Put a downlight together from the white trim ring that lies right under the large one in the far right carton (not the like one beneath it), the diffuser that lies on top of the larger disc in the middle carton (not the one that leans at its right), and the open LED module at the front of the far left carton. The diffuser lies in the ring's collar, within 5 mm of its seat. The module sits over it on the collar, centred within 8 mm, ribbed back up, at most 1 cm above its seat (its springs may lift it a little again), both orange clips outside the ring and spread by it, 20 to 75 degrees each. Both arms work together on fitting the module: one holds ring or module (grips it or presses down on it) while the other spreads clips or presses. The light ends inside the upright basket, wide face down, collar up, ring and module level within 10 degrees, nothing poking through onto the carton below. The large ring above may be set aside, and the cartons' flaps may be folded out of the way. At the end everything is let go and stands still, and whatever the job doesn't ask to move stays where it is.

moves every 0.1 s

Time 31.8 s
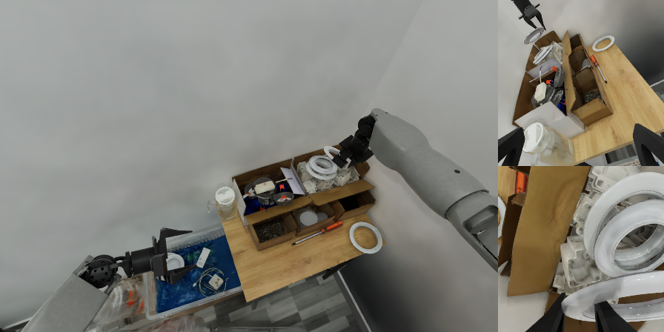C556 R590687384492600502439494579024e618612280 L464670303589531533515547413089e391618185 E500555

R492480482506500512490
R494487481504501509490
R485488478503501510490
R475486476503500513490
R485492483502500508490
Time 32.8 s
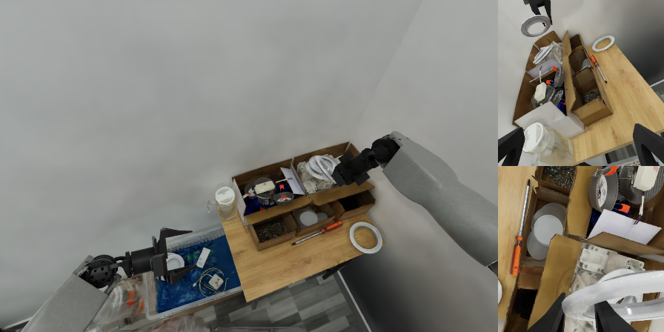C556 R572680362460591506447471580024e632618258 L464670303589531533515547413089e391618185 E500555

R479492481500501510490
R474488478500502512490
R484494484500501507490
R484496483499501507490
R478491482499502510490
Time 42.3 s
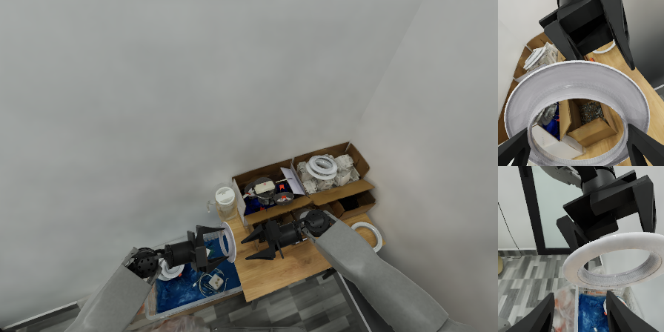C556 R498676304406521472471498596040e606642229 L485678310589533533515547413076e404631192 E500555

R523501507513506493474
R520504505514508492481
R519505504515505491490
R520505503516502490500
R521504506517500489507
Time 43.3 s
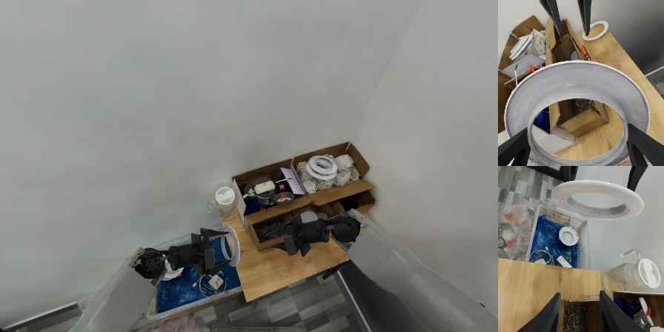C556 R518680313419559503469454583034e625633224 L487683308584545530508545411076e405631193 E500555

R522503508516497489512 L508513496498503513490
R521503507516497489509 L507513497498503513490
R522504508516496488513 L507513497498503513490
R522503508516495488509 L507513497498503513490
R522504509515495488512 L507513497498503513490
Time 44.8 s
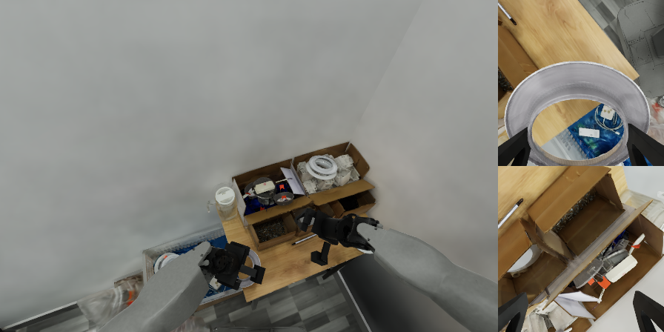C556 R548690328458581541416448517089e642620228 L497708298535593509468521408076e412638210 E500555

R521512514510490486500 L509513500498502512490
R519512514510489487500 L508514499498502512490
R520512515510490486500 L507514500498502513490
R520513515509490485500 L507513500498503513490
R518513515508489486500 L507513501498503513490
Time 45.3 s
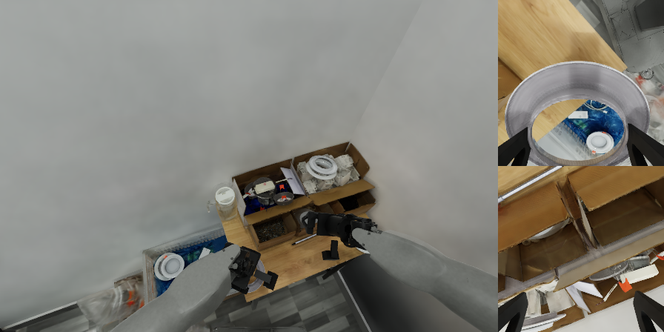C556 R556697335470582548405470492089e643618232 L500716296512599503460508409076e419641218 E500555

R518512515508488486500 L506513502498502512490
R520512516508488486500 L507515502498501511490
R520512516507489485500 L507520501499501506490
R520512516506489485500 L508526500
R514515516504492490500 L503527499
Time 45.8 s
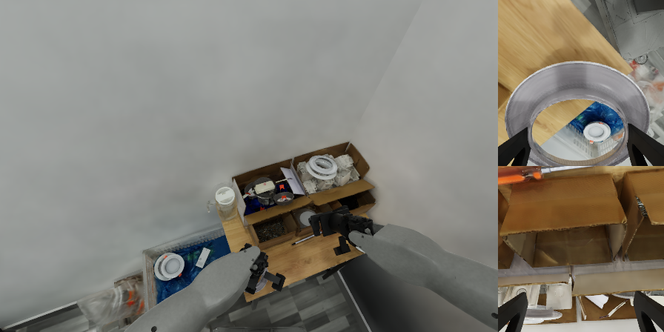C556 R565704341480582553405496470089e643616238 L503725297500600502457502410076e427644224 E500555

R509517515502496494500 L501524497
R506516512502498496500 L501518496
R497514508 L501514496
R496512506 L503511497
R497510506 L503510497
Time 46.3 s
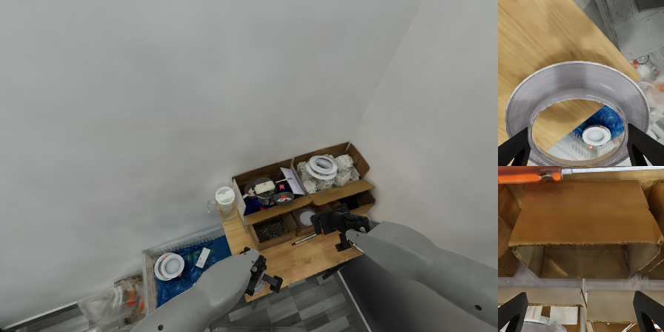C556 R568711345482582554406501467089e640618241 L502733296499600502458501409076e429645223 E500555

R500508506 L502508497
R499507505 L502507498
R498507504 L502506498
R498507504 L502506498
R498507504 L502506498
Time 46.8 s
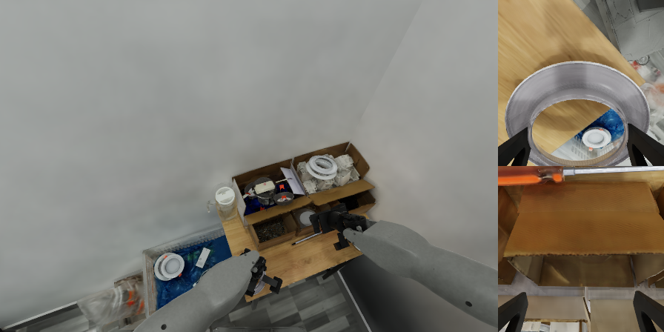C556 R568715347482582554406501467089e638619243 L502736296499600501458501409076e430645223 E500555

R499504503 L502505498
R499501502 L502502498
L502500498
L502500498
L501501498
L501501498
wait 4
R498508506 L502511495
R495515512 L504522491500499500490
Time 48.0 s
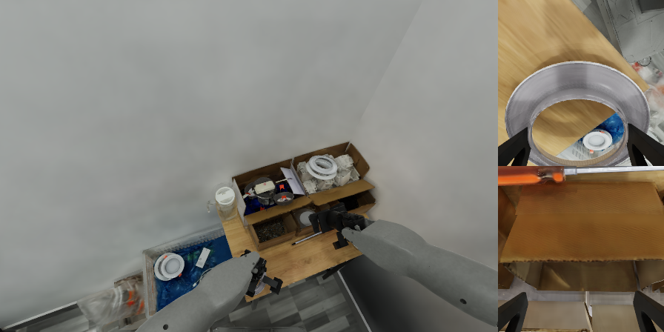C556 R568718349482582554406501467089e636621244 L503739296500600502458502409076e431645223 E500555

R493518512500499500500 L503523490
R492517509 L502518493
R498513502 L500509499499500500505
R503508497 L499503502
R503504492 L499500504501500500514
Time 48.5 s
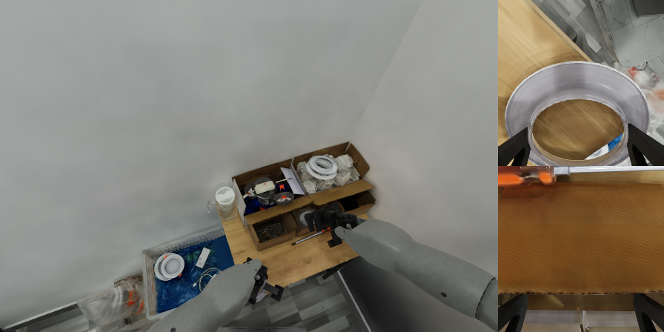C556 R565723352481582554406501466089e632624247 L504746292500600500457500409077e434646222 E500555

R504502490 L499499504501499500506
R506503488 L499495503500499500511
R507503488 L498490503500500501506
R507502490e508494498 L498477503500500500505
R506501491e508494499 L496466506
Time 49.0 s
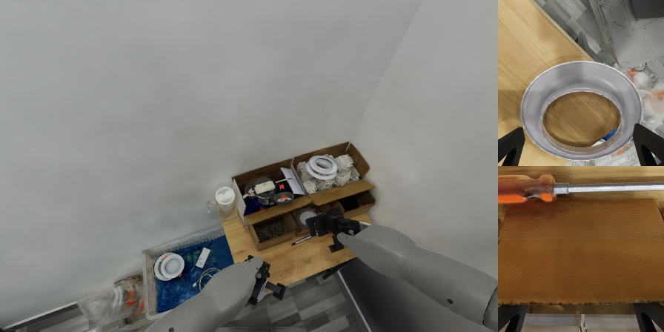C556 R567724348481582555406501466089e634623245 L505740292501600499457500410089e433646222 E500555

R505502491 L493471507
R505502493 L487475512499495500489
R504504492 L484474517496492499489
R504505491 L484471521496491499493
R505506490 L483471524497491499489
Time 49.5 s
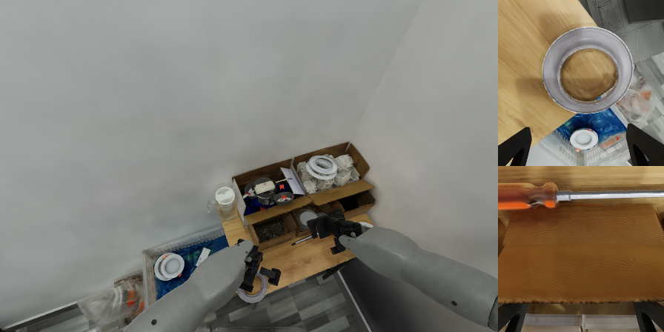C556 R567724346481581555406501466089e635622244 L500726298503600494467495406075e428644224 E500555

R505507490 L484472522496491498489
R505508489 L483473520495491498494
R503508490 L482472522495491499488
R504507491 L482472523496491499488
R504507492 L483471523496491499494
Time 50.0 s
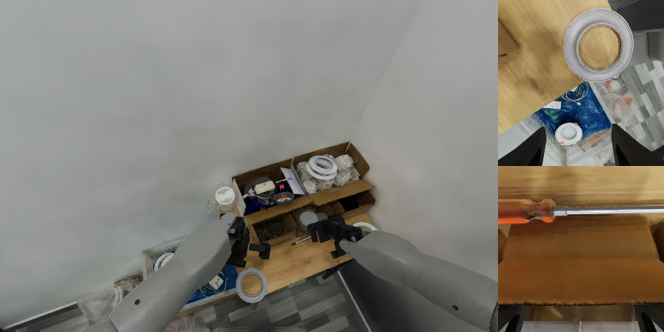C556 R568726343481582555406500466089e635622243 L492713308508599485482486403053e424642230 E500555

R505507493 L483472522496491499489e484490521
R505508492 L483472522496491499489e481488524
R505508493 L479471525496491499494
R505507493 L479470526496491499488
R504507494 L482471523496491499488
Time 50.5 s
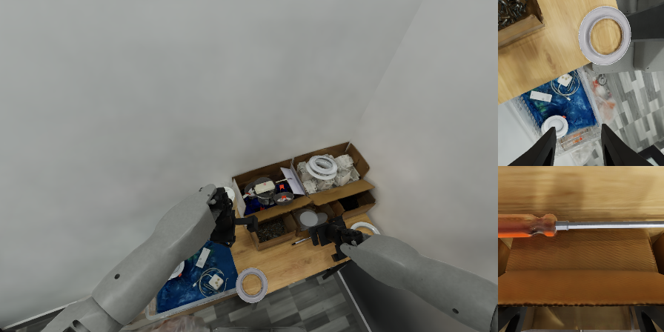C556 R569729341481582554406501466089e635622242 L484699318514596478497478403033e418638239 E500555

R504506494 L485474520496492499494e480484524
R504505495e503497502 L489484513497495499500e479484520
R502502497496500499500e502496506 L488492510
R502498499493500497500 L491498508502498502500
R503491507490501495500 L498501500
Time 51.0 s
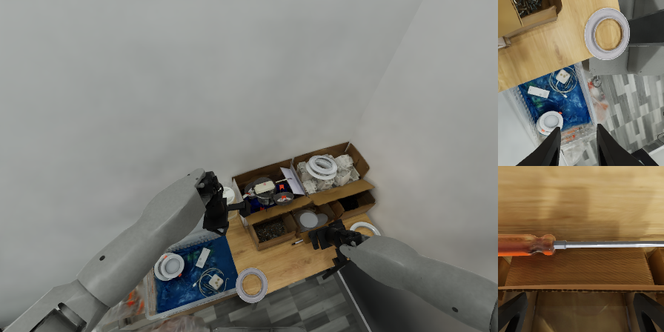C556 R570732338483587547406501465089e635622244 L480692323517595475503475403029e412633246 E500555

R502488509487501495500 L501502498e490492507
R497486511486500495500 Le487490509
R496486512486500495500 L495498501
R492491512486500496500 L493496508
R493495512488500496500
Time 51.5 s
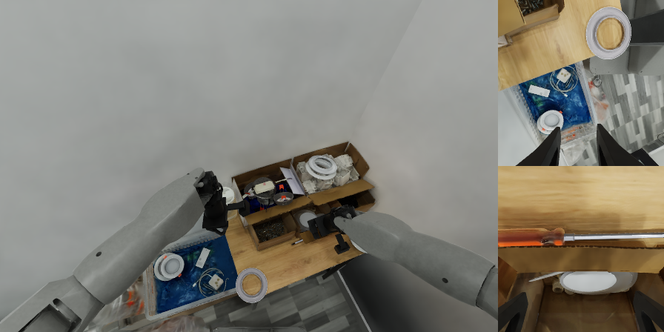C556 R570727342492597524406501466089e632621253 L479692323516596476504475403029e409631248 E500555

R496497511491500496500 L503503495e491492508
R496499509495500498500e494493521 L502502496e490491509
R497503507e498491519 L497498502
R500502509 L495497508
R502501512500501499500
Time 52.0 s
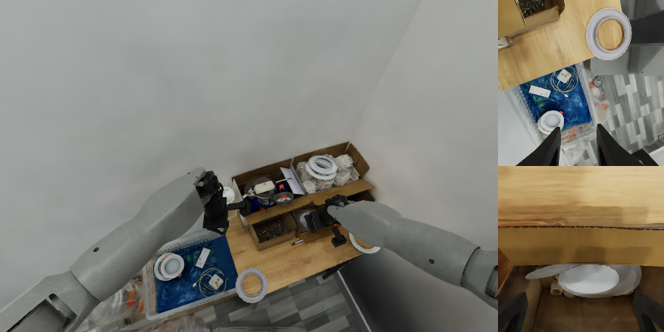C556 R569728345495598517406501466089e628619261 L480692323517596477504476403029e407629249 E500555

R499504505 L503503495
R496502502e498495509 L502503496e494494505
R498500499e502494507 Le494494506
R502497503 L497498503
R502496505 L498498504
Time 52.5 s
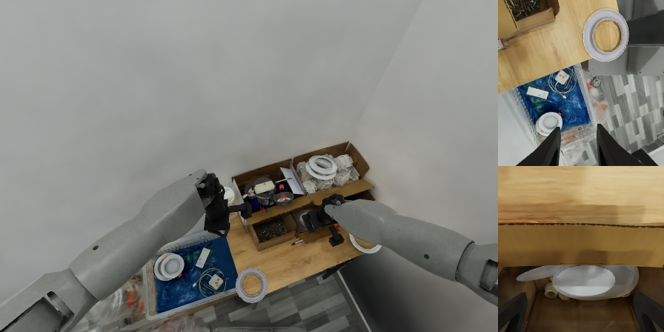C556 R567729346495599516406501465089e627619264 L481693322517596476503475403029e406628250 E500555

R501498502
L502502497
R501501499 L501501498
hold
hold
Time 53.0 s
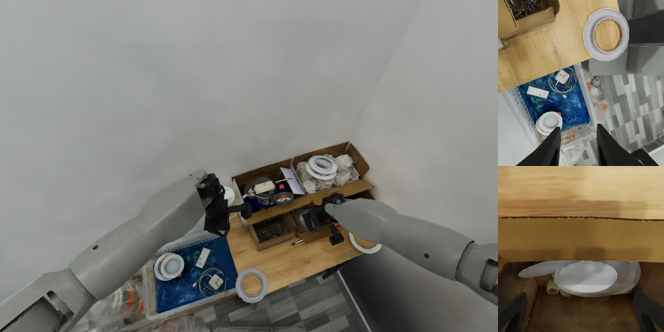C556 R567728346495599516406501466089e627619264 L481693322516596476503475403029e406628251 E500555

hold
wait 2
R497507504502500501500
R494515508505500502500
R493519510506500502500
R487517507505500503500
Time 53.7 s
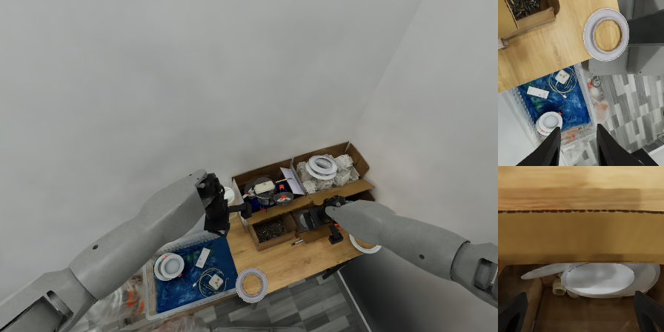C556 R568733350494597523406502467089e625620264 L481693322517596476503475403029e406627251 E500555

R487512504503500502500
R491511502502499501500e492501506
R494510503502499501500e493500506
R496508505
R496502508502501501500
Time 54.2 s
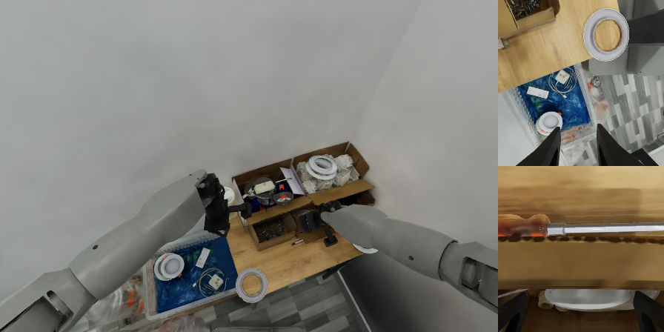C556 R565739351492596526406501466089e621621266 L481693322517596476503475403029e406627251 E500555

R495503505
R495506502
R496505501
R496505501
R496506501
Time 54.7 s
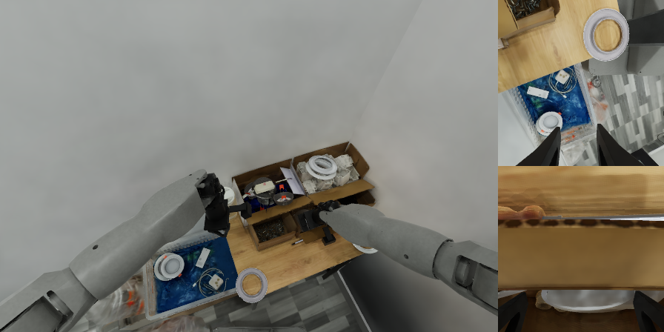C556 R564740353491596527406501467089e619622267 L481693322517596476503475403029e406627251 E500555

R497505501
R497503500
R497502499501499500471
R497502498500499500471
R498502498500500500483
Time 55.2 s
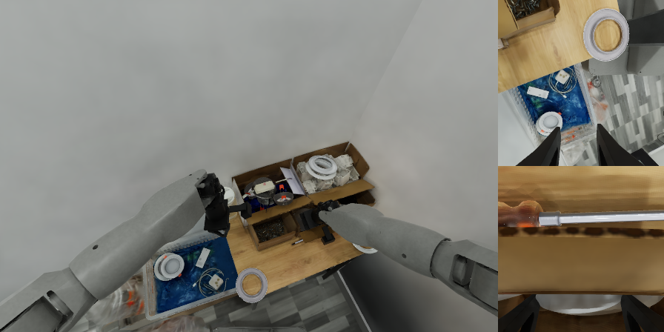C556 R564741353491596528406501467068e618622267 L481693322517596476503475403029e406627251 E500555

R498501499500500500492
R498501498500500500492
R498501499500500500492
R498501499
R499501499
R499501499
hold
R500494498 L500500502
R500488497 L499499504
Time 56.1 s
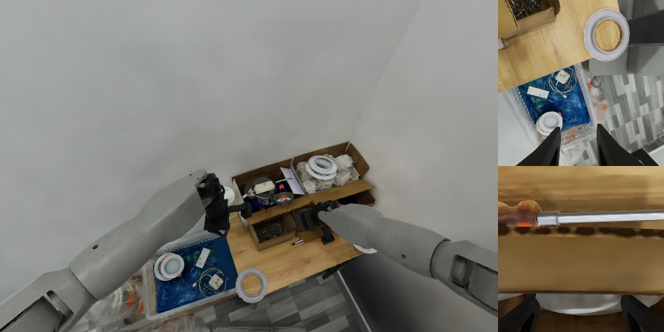C556 R563740353492596528406501467068e619622267 L481693322516596476503475403029e406627251 E500555

R501483498 L499499505
R505481501 L499499506
R510479502 L499499505e497494509
R510479500 L499499505e496493510
R509476495 L499497507
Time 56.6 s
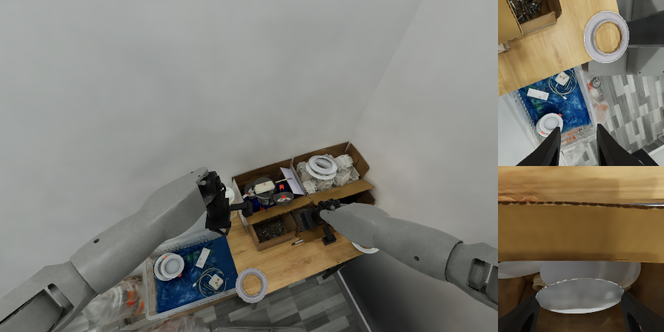C556 R562732350491596527406501466068e625620264 L482693323517595475502474403029e405626254 E500555

R509475492 L496497509
R512474483 L497498508
R514475476 L499499506
R512484482 L500500504e498495508
R506491479501503500490e517491489 L501499504e498494509
